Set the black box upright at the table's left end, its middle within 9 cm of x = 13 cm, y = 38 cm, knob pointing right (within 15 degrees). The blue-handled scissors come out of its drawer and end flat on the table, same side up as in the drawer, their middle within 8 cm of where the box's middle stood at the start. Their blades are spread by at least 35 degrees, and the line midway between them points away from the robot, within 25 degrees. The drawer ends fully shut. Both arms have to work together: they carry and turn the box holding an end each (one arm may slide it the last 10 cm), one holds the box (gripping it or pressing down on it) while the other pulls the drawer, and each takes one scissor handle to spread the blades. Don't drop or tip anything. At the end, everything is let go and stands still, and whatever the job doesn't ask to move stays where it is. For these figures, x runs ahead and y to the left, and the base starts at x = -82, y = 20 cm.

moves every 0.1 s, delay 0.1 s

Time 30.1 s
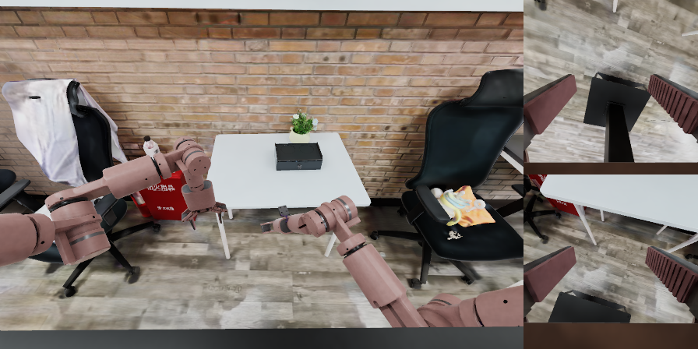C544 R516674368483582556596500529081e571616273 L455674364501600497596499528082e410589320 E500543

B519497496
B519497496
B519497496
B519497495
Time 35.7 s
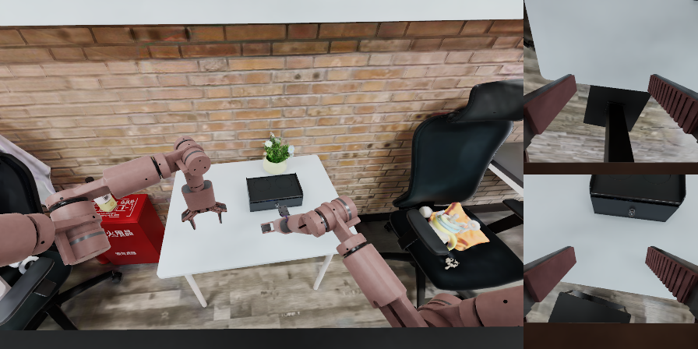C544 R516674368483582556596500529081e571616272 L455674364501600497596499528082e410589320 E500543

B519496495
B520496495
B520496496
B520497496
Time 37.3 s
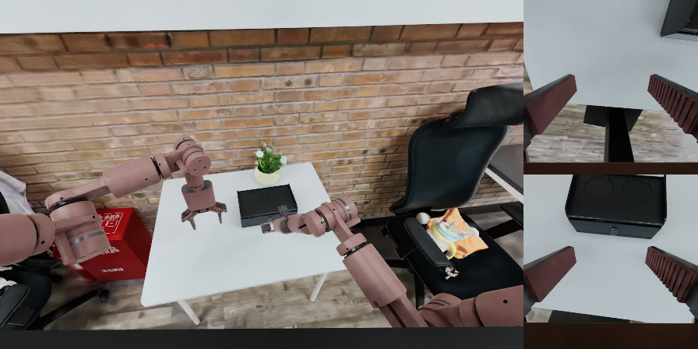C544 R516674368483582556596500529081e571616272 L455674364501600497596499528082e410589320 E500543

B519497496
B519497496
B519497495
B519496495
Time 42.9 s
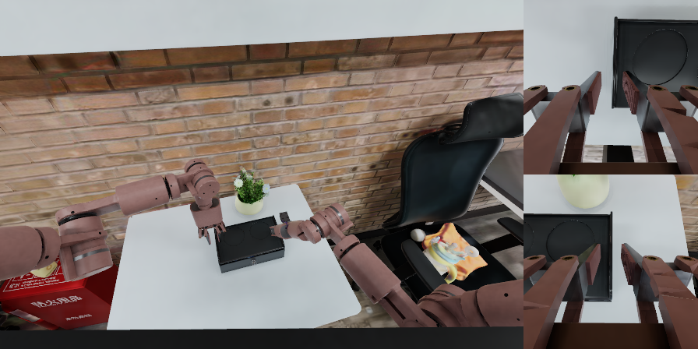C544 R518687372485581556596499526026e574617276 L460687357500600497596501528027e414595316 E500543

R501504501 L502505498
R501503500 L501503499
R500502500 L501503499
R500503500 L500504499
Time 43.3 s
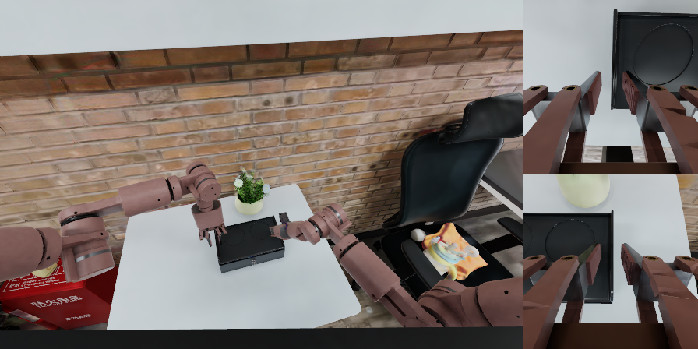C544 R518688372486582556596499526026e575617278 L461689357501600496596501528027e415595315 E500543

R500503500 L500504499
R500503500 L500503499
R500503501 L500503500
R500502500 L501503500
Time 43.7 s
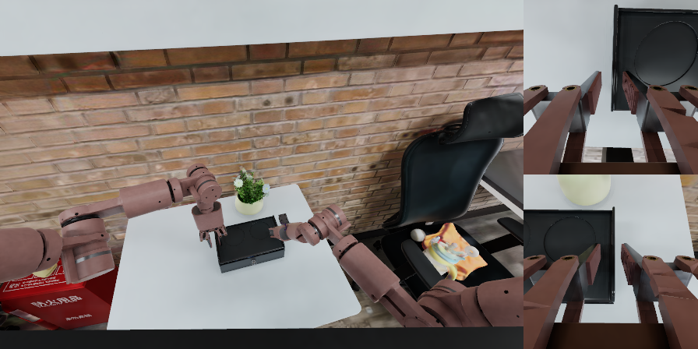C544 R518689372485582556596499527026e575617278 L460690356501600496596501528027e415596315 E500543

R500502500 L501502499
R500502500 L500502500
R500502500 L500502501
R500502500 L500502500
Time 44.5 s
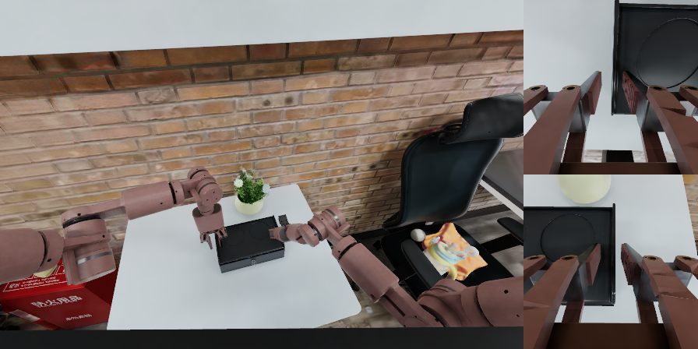C544 R518691372485582556596499526026e575617278 L460692356500600496596501528027e416596315 E500543

R500502500 L500502500
R500502500 L500502500
hold
R500500500500500500473 L500501500500500500473
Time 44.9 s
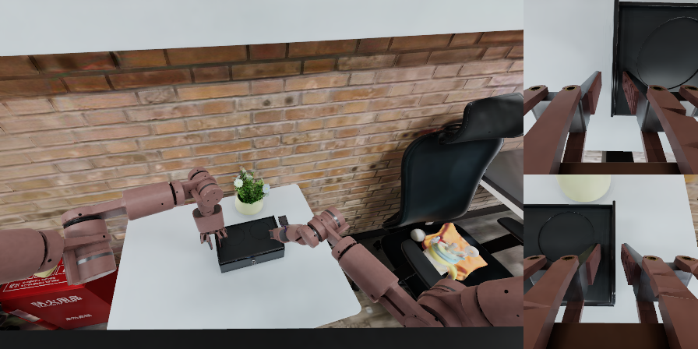C544 R518692372485582556596499526026e575617278 L461693356501600496596501528027e416596314 E500543

R500500500500500500473 L500501500500500500474
R500500500500500500486 L501500500500500500486
hold
hold
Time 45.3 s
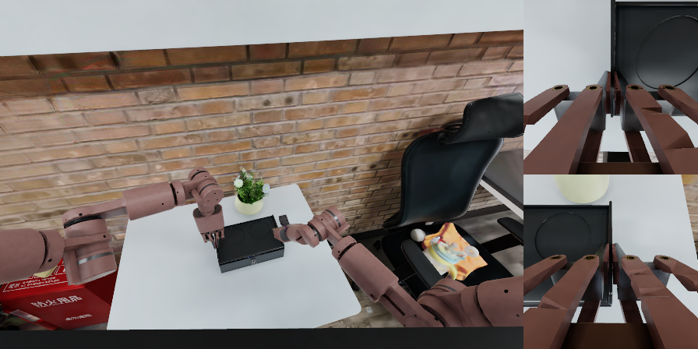C544 R518692373486581557596499526004e575617278 L461693357500600496596501527004e416596314 E500543

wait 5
R500495500 L500494500
R500489500 L500489500
R503488500500499501496 L504489499
R506490500 L507491497501499500497
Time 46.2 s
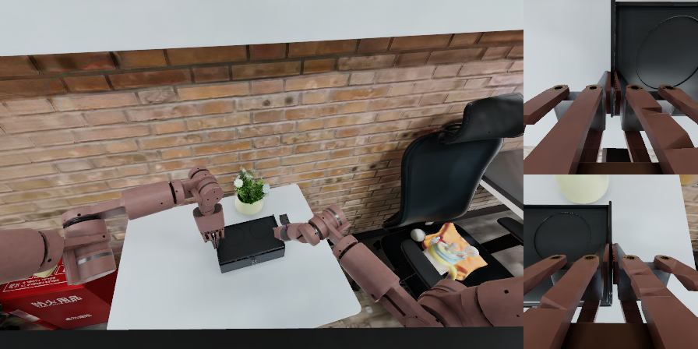C544 R519689372485582555596499527004e577617278 L461690355500600495596501528004e416596314 E500543

R506495504500495500496 L508494493501495500497
R503498507500492500496 L509497490500492500497
R503499505501495499496 L505499494500495500497
R502499505500495500496 L505499494500495500497
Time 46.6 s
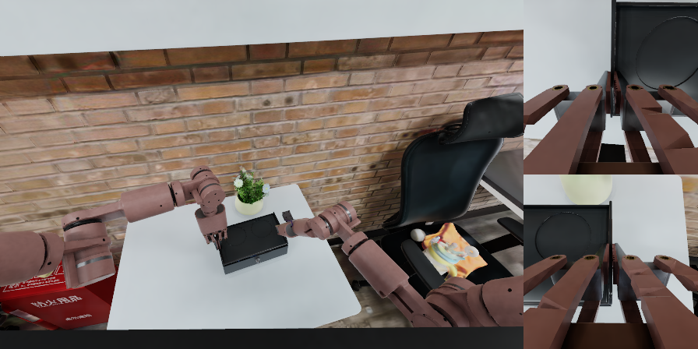C544 R521688374481582554594499534004e581619280 L464688353500600496593501536004e416597313 E500543

R502499506500492500496 L508499491500493500497
R503499505501494499496 L507500493500495500497
R504499505500494499497 L507500493500495500497
R503499506500492500496 L509499491500493500497
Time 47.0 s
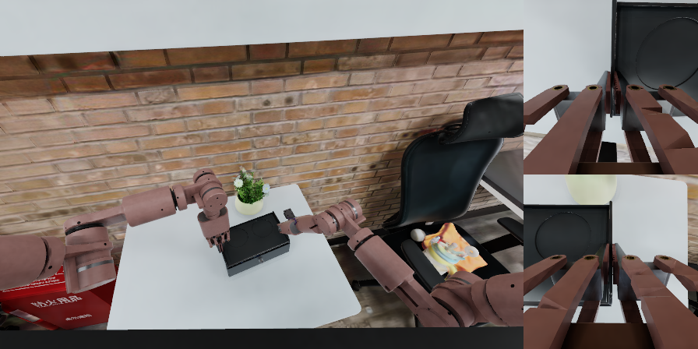C544 R521687375476582552591500542004e585619283 L467688350500600496590501544004e417599312 E500543

R503499505500494500496 L508499493500495500497
R504500504500495499497 L508500493500495500497
R503499505501493499497 L510500492500493500497
R503499504500494500497 L509499493500494499497
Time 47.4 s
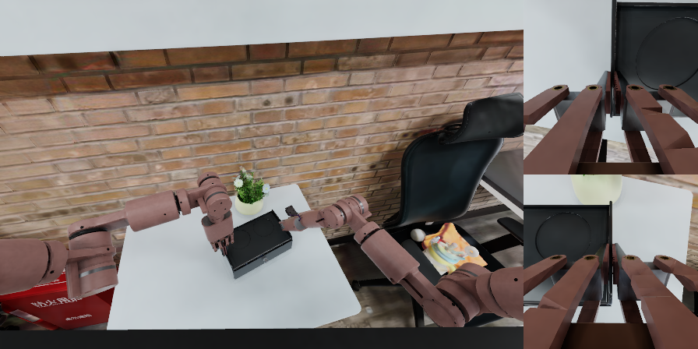C544 R522687377471582550585499552004e590618287 L471688346500600496584502554004e420600310 E500543

R503500504500494500497 L509499493500494499497
R503499505500493500496 L510500492500494500497
R503499504500493499496 L509500493500494500497
R502499504501494499497 L509499494500495500497
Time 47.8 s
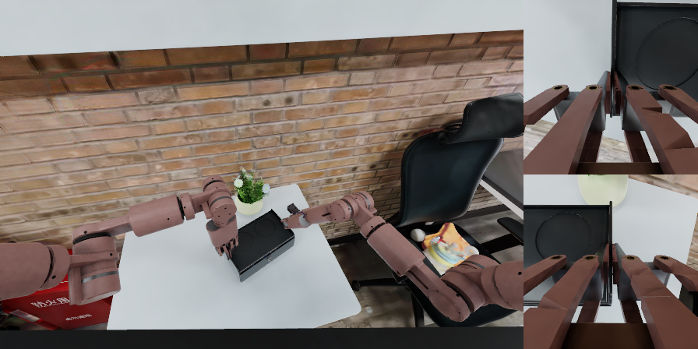C544 R523686379466582547581499559004e593618290 L475688343501600497579501561004e422601308 E500543

R502500504501495500497 L509499493500495500497
R502500503500495500496 L508500494500496500497
R502500502500495500496 L507500495500497500497
R501499503500496500496 L506500496500497500497
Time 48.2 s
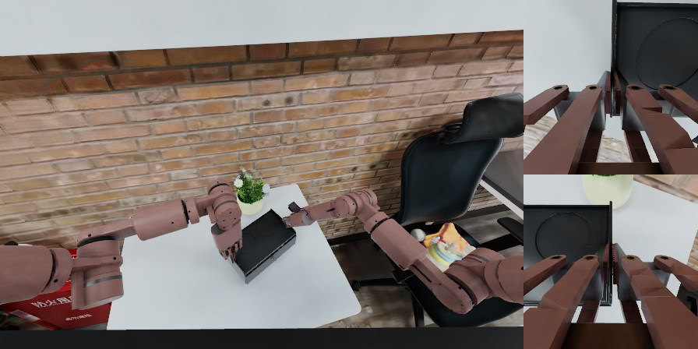C544 R523686380463582544576499565004e596617293 L478688341501600497574501567004e424602307 E500543

R501499503500496499497 L506500496500497500497
R501499502500497499497 L505499496500497500497
R501500501500497500497 L505499497500497500497
R501500502500497500497 L505500497
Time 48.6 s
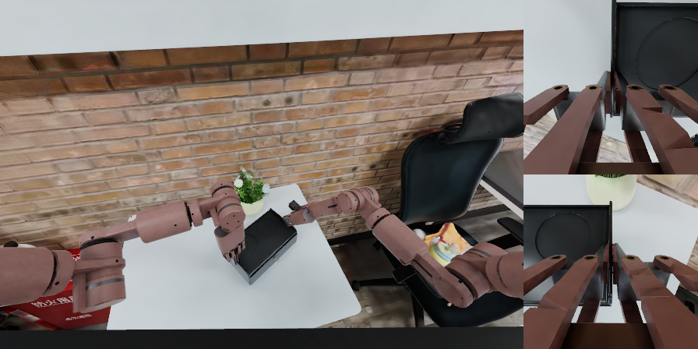C544 R523686381460582542572499570004e597616295 L481687339501600497570501571004e426602306 E500543

R501500502500497500497 L504500498500498500497
L503500499
R500500501501498500497 L503500498500499500497
R500500501 L503499498
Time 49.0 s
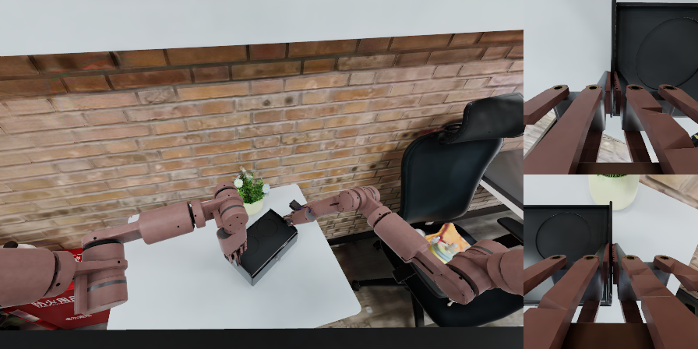C544 R524686381459582540570500572004e598615296 L482688338501600497568501573004e428601305 E500543

R501499501500498499497 L503499499500498500497e499496504
L503500499e499496504
R500500501500499500496 L502500500
L502500499500499500497
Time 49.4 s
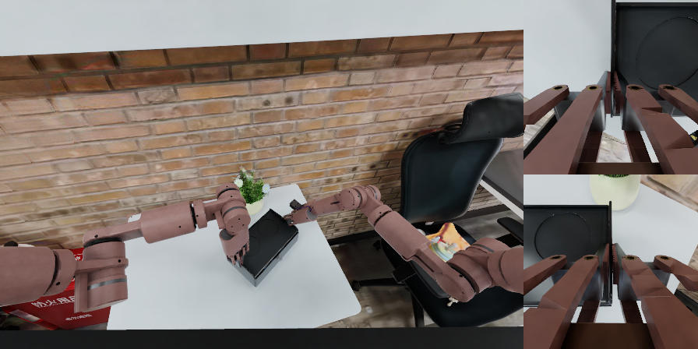C544 R524686382459582540568499574004e598615297 L484687337502600497566501575004e428600306 E500543

R500500501500498500496 L502499499
L502499499
L502500499500499500497
R500500501500498500496 L502500499
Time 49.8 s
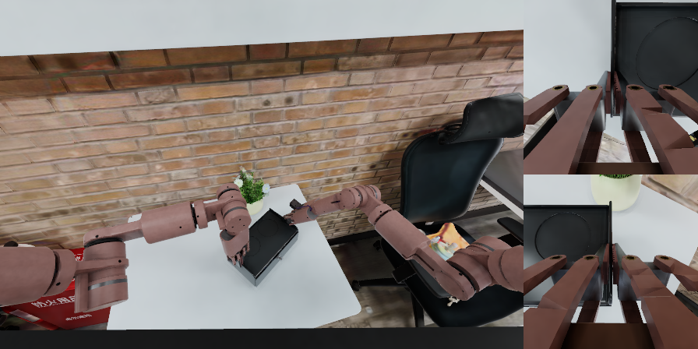C544 R524686382458582539567499574004e599614297 L484687337502600497565501576004e429600306 E500543

L502500499500499500497
R500499501500498500496 L502500499
L502499499500499500497
R500499501500498500496 L502499499
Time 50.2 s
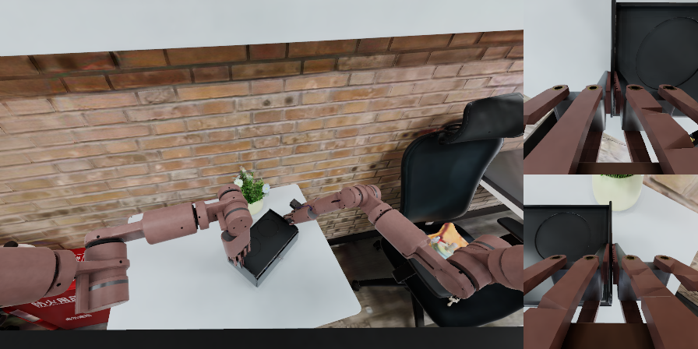C544 R524686382457582538565499576004e599614298 L485687336501600497564502577004e429600305 E500543

L502500500500499500497
hold
hold
hold
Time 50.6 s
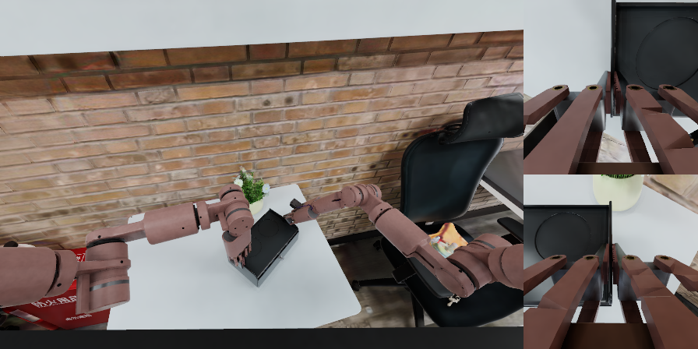C544 R524686382457582538565499576004e599614298 L486687336502600497563502577004e430600305 E500543

hold
B501500506
B501500511
B502501516
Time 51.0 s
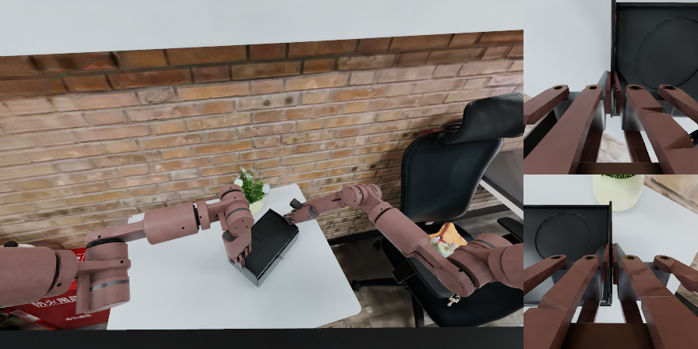C544 R524686382457582537564499577004e599614299 L486687336502600497563502577004e429600305 E500543

B502501518
B502501520
B502502520
B502502520
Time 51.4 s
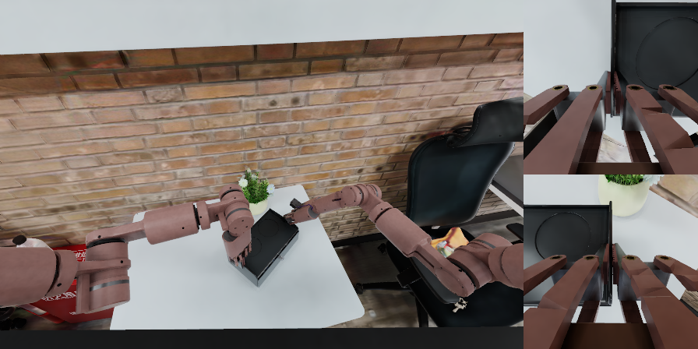C544 R524686382457582537564499577004e599614299 L486687336502600497563502577004e430600305 E500543

B502502520
B502502521
B502502521
B502502521
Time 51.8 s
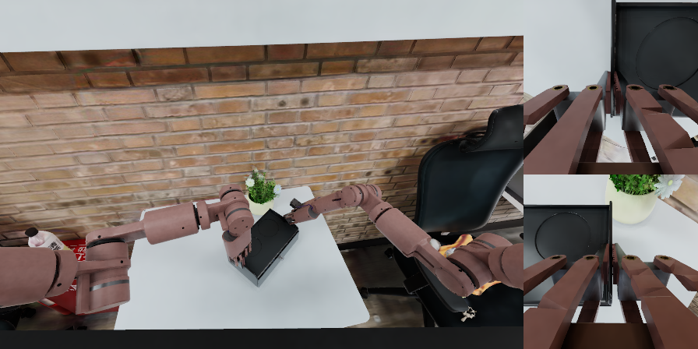C544 R524686382457582537564499577004e599614298 L486687336502600497563502577004e430600305 E500543

B502503520
B502503520
B502503520
B502502520
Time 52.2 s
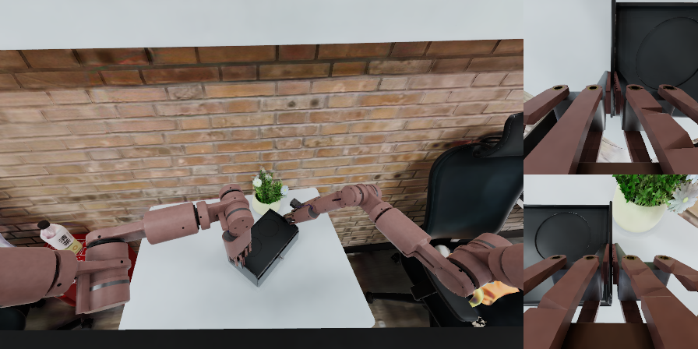C544 R524686382457582537564499577004e599614299 L486687336502600497563502577004e430600305 E500543

B501502521
B501502521
B502502521
B502502520
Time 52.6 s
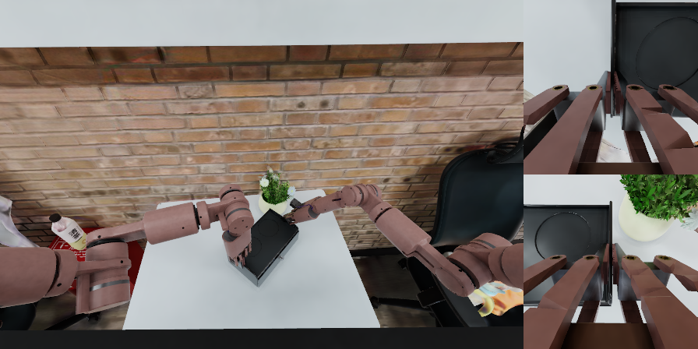C544 R524686382457582537564499577004e599614299 L486687336502600497563502577004e430600305 E500543

B502503520
B502503520
B502503520
B502502521
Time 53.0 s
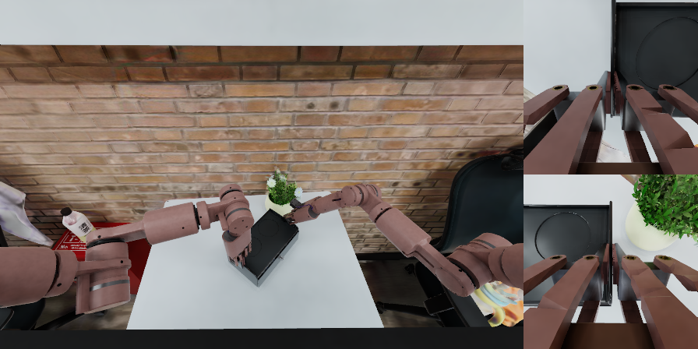C544 R524686382457582537564499577004e599614299 L486687336502600497563502577004e430600305 E500543

B502502521
B502502521
B502502521
B502502520
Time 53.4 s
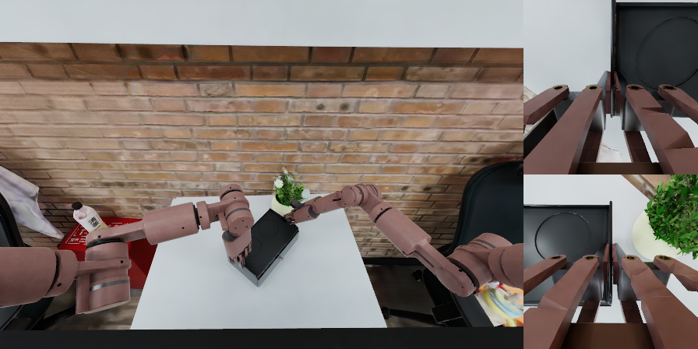C544 R524686382457582537564499577004e599614299 L486687336502600497563502577004e430600305 E500543

B502502520
B502502520
B502502520
B502502521
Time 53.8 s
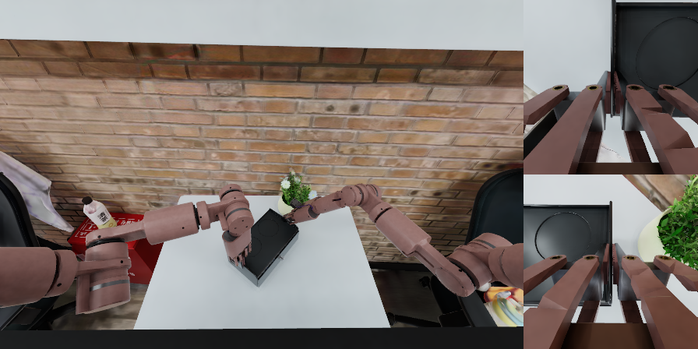C544 R524686382457582537564499577004e599614299 L486687336502600497563502577004e430600305 E500543

B502502520
B502503520
B502503520
B502502520
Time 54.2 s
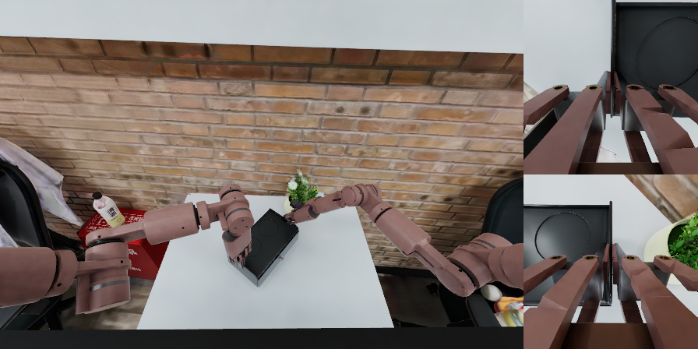C544 R524686382457582537564499577004e599614299 L486687336502600497563502577004e430600305 E500543

B502502521
B502502521
B502502521
B502502520
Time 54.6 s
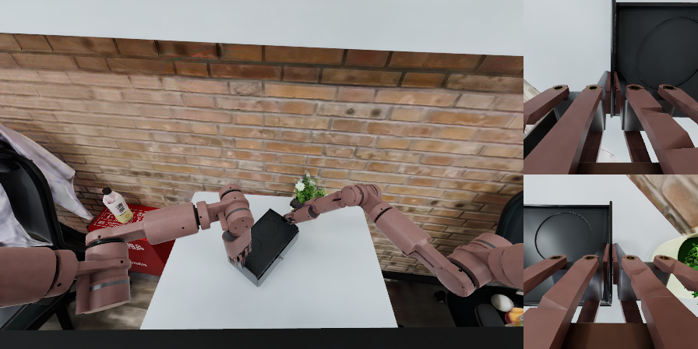C544 R524686382457582537564499577004e599614299 L486687336502600497563502577004e430600305 E500543

B502502520
B503502520
B503502521
B503502521
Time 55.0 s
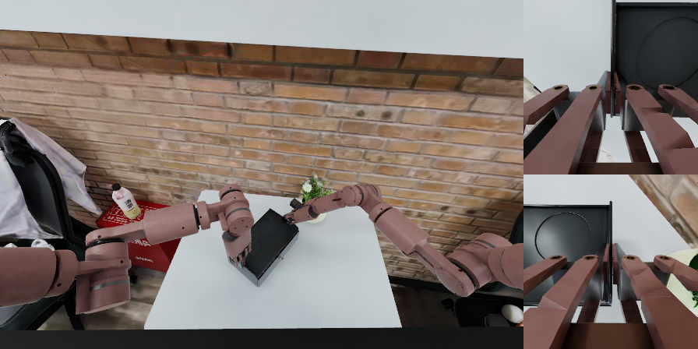C544 R524686382457582537564499577004e599614298 L486687336502600497563502577004e430600305 E500543

B502502521
B502502520
B502502520
B502502520
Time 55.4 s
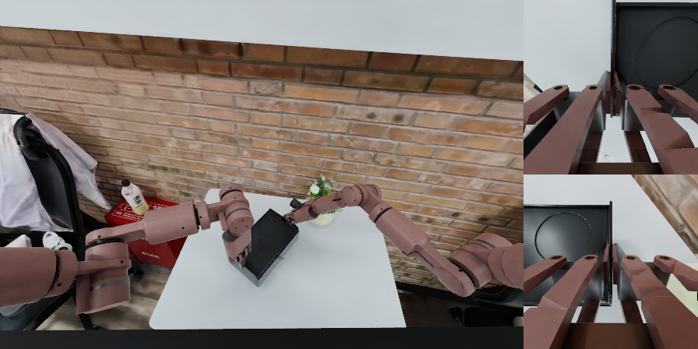C544 R524686382457582537564499577004e599614299 L486687336502600497563502577004e430600305 E500543

B502502520
B502502521
B502502521
B502502520
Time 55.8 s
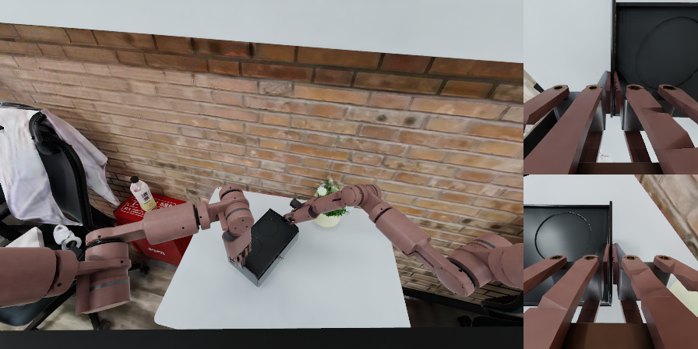C544 R524686382457582537564499577004e599614299 L486687336502600497563502577004e430600305 E500543

B502502520
B503502520
B503502520
B503502520
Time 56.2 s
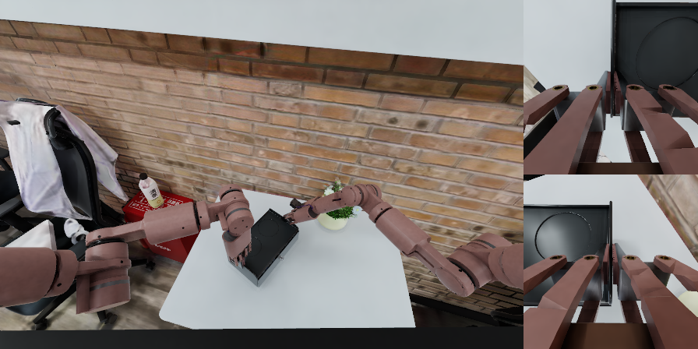C544 R524686382457582537564499577004e599614299 L486687336502600497563502577004e430600305 E500543

B502502521
B502502521
B502502521
B502502521
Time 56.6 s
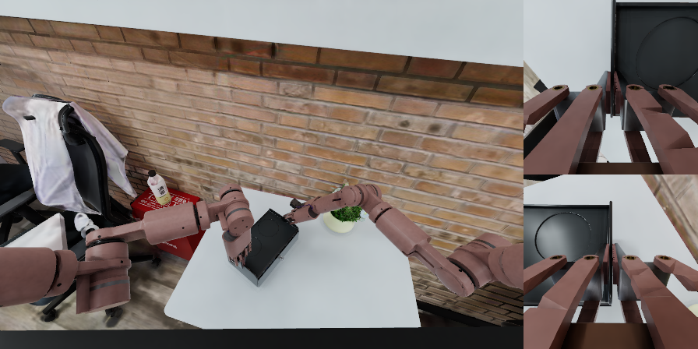C544 R524686382457582537564499577004e599614298 L486687336502600497563502577004e430600305 E500543

B502502520
B502501520
B502501520
B503501520
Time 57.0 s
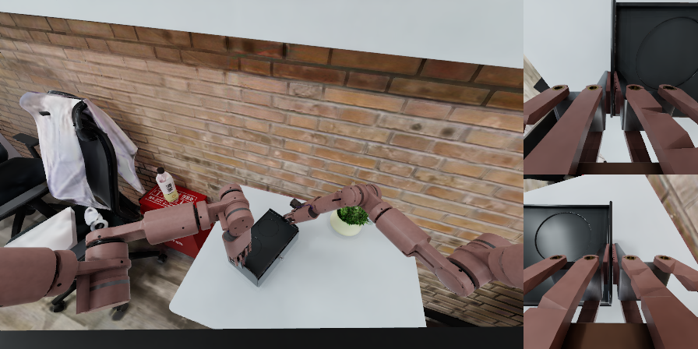C544 R524686382457582537564499577004e599614299 L486687336502600497563502577004e430600305 E500543

B503502520
B503502520
B502502520
B502502521
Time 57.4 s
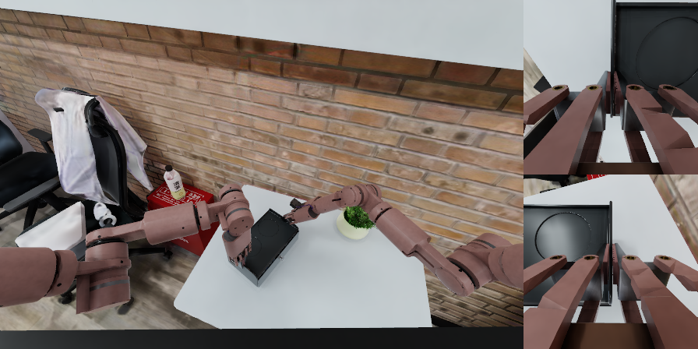C544 R524686382457582537564499577004e599614299 L486687336502600497563502577004e430600305 E500543

B502502521
B502502521
B502502520
B502501520
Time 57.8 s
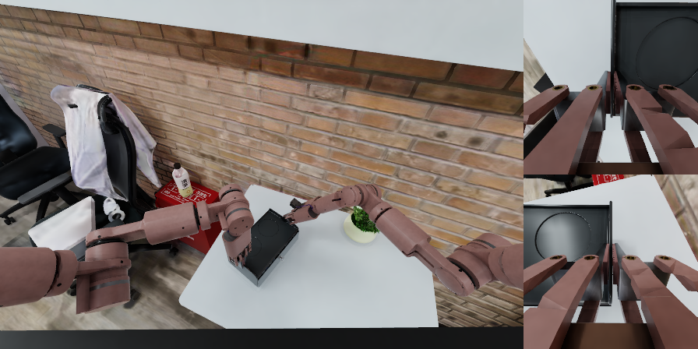C544 R524686382457582537564499577004e599614299 L486687336502600497563502577004e430600305 E500543

B502501520
B503501520
B503502520
B503502521
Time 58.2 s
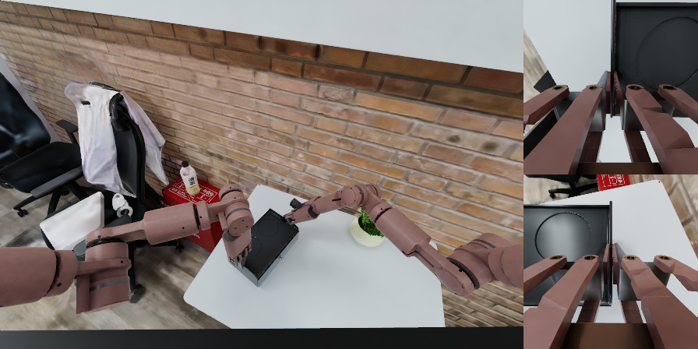C544 R524686382457582537564499577004e599614299 L486687336502600497563502577004e430600305 E500543

B502502521
B502502521
B502502520
B502501520
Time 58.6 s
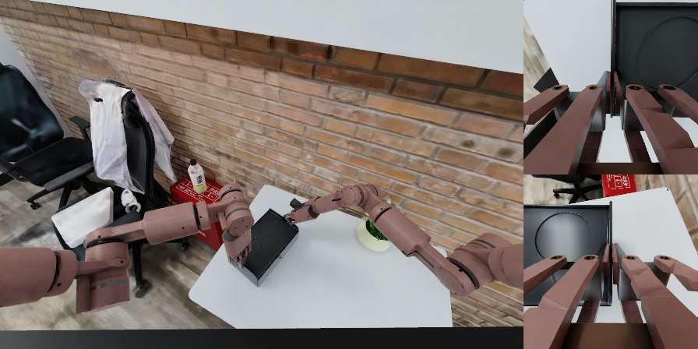C544 R524686382457582537564499577004e599614298 L486687336502600497563502577004e430600305 E500543

B502501520
B502501520
B503502521
B503502521
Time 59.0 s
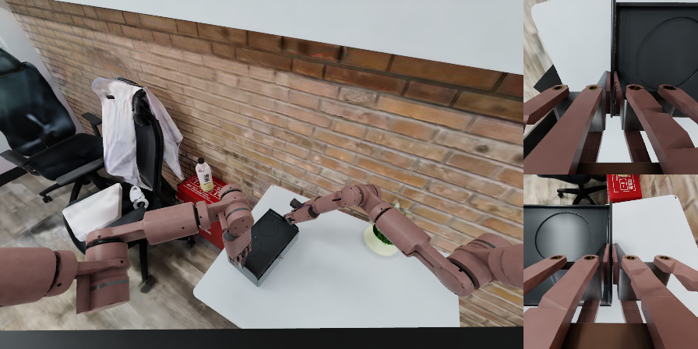C544 R524686382457582537564499577004e599614299 L486687336502600497563502577004e430600305 E500543

B503502521
B502501521
B502501515
B502501509
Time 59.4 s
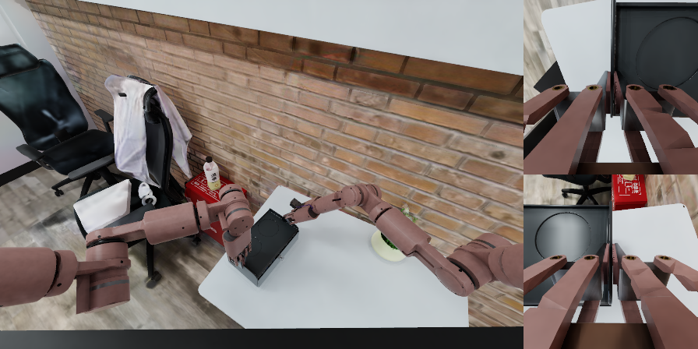C544 R524686382457582537564499577004e599614298 L486687336502600497563502577004e430600305 E500543

hold
hold
hold
hold
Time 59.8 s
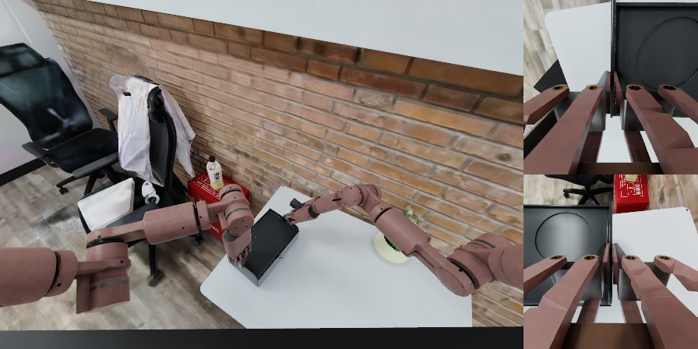C544 R524686382457582537564499577004e599614299 L486687336502600497563502577004e430600305 E500543

hold
R500507500 L499506500
R500512500 L500512500
R500507500 L500508499
R500506500 L499506499
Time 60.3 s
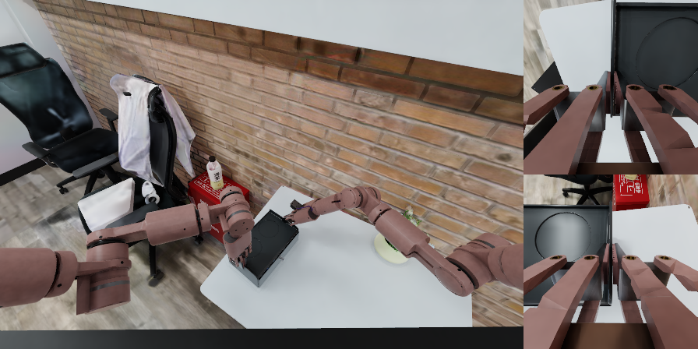C544 R525689382457582537564499577004e599614298 L486690336502600497563501578004e430600305 E500543

R500509500 L499508500
R500507500 L499507499
R500505499 L500505499
R500504500 L500504500
